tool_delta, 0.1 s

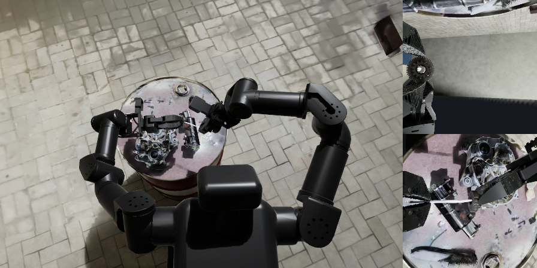R -7 1096 430, -37 92 16, 40 0 92, 3. L -94 1111 465, 99 1 10, 0 -100 0, 41. Camera 1298, -1 94 34, 100 1 0

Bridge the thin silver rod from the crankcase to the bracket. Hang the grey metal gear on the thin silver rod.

R506500502500500500497 L491500511500500500459
